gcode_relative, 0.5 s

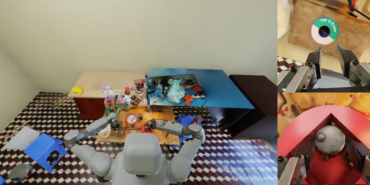R 520 -68 31, 30 41 -86, 80 -60 0, 49. L 436 274 100, 0 0 -100, 38 -93 1, 24. Camera -114 9 1317, 69 2 -72, 4 -100 1

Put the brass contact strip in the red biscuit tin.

T1 G91 G1 X-1.6 Y-48.7 Z52.6 A-1.3 B0.9 C-4.9 S48.6
T2 G91 G1 X12.4 Y-41.7 Z-24.8 A0.0 B0.0 C0.0 S24.2
